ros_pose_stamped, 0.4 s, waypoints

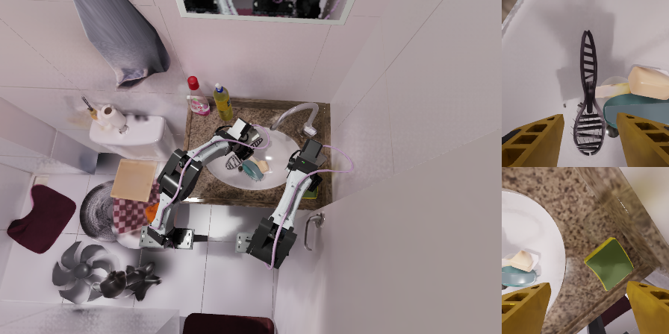R 259 -332 268, 14 -25 -96, -62 -77 11, 74. L 404 -91 131, 23 -26 -94, -74 -68 1, 52. Camera 15 -142 1248, 26 1 -97, 6 -100 0
right_pose: {position: {x: 0.2587, y: -0.3316, z: 0.2680}, orientation: {x: 0.936, y: -0.323, z: 0.106, w: 0.095}}
right_gripper: {position: 0.0744}
left_pose: {position: {x: 0.4039, y: -0.0911, z: 0.1313}, orientation: {x: 0.901, y: -0.395, z: 0.160, w: 0.077}}
left_gripper: {position: 0.0521}

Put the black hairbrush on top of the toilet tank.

right_pose: {position: {x: 0.2777, y: -0.3217, z: 0.2849}, orientation: {x: 0.992, y: -0.032, z: 0.123, w: 0.014}}
right_gripper: {position: 0.0720}
left_pose: {position: {x: 0.4042, y: -0.0905, z: 0.1318}, orientation: {x: 0.902, y: -0.394, z: 0.159, w: 0.074}}
left_gripper: {position: 0.0515}
